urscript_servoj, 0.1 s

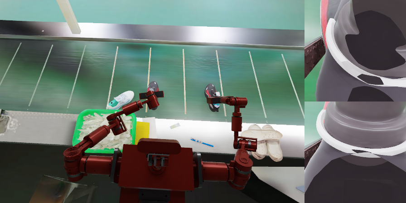R joints 143 -61 -104 -71 35 88 -4, 581 -429 49, 52 7 -85, 14 -99 0, 76. L joints -139 -113 151 -61 -11 89 -72, 554 38 84, 43 -6 -90, 11 -99 12, 76. Camera -109 26 1298, 46 1 -89, 5 -100 1
servoj([2.4871, -1.0719, -1.8106, -1.2434, 0.6153, 1.5352, -0.0762]) # right
rq_move(48) # right
servoj([-2.4269, -1.9712, 2.6384, -1.0573, -0.1981, 1.5472, -1.2625]) # left
rq_move(47) # left

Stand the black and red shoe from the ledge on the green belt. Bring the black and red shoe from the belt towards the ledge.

servoj([2.4618, -1.0837, -1.8199, -1.2097, 0.5977, 1.4738, -0.0734]) # right
rq_move(157) # right
servoj([-2.4087, -2.0000, 2.7690, -0.9310, -0.2352, 1.4136, -1.3538]) # left
rq_move(159) # left
